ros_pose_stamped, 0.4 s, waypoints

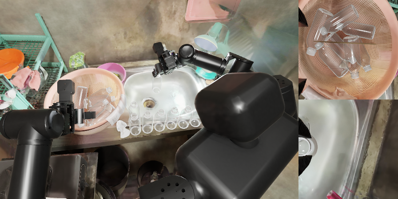R 594 -249 100, 45 -11 -89, -24 -97 0, 28. L 491 263 274, 46 -32 -83, -58 -82 -1, 80. Camera -4 316 972, 45 -38 -81, -63 -78 2
right_pose: {position: {x: 0.5938, y: -0.2493, z: 0.0998}, orientation: {x: 0.964, y: -0.117, z: 0.237, w: 0.028}}
right_gripper: {position: 0.0281}
left_pose: {position: {x: 0.4909, y: 0.2630, z: 0.2737}, orientation: {x: 0.912, y: -0.290, z: 0.277, w: 0.085}}
left_gripper: {position: 0.0804}

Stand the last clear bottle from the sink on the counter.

right_pose: {position: {x: 0.5108, y: -0.2608, z: 0.1822}, orientation: {x: 0.970, y: -0.007, z: 0.244, w: 0.002}}
right_gripper: {position: 0.0212}
left_pose: {position: {x: 0.4909, y: 0.2631, z: 0.2738}, orientation: {x: 0.912, y: -0.290, z: 0.277, w: 0.085}}
left_gripper: {position: 0.0799}
